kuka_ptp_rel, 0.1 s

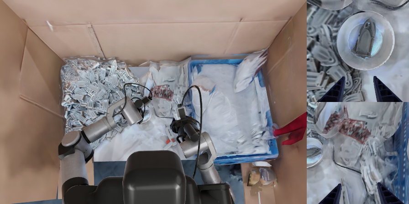R joints -8 -16 13 -139 -10 92 -79, 386 -158 218, 67 16 -73, 25 -97 1, 52. L joints -58 30 -53 -85 44 83 81, 438 73 120, 25 -5 -97, -76 -64 -16, 42. Camera 61 -31 1369, 34 0 -94, -3 -100 -1

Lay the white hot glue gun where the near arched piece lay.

R: PTP_REL {A1 -0.23, A2 -1.57, A3 2.27, A4 1.01, A5 -0.29, A6 -0.25, A7 2.23}
R: GRIP(51.0)
L: PTP_REL {A1 2.14, A2 2.54, A3 0.61, A4 -4.57, A5 -0.79, A6 0.76, A7 -2.73}
L: GRIP(42.0)
